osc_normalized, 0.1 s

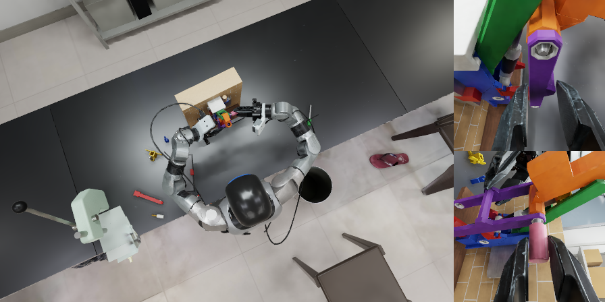R 334 -104 251, 44 89 -13, 26 2 97, 16. L 325 -26 198, 7 -87 -49, -100 -8 -2, 23. Camera 17 69 1189, 20 -8 -98, -41 -91 -1

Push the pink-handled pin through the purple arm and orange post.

[-0.002, 0.010, 0.000, 0.000, 0.000, 0.000, 1.00, 0.000, 0.000, 0.000, 0.000, 0.000, 0.000, 0.61]
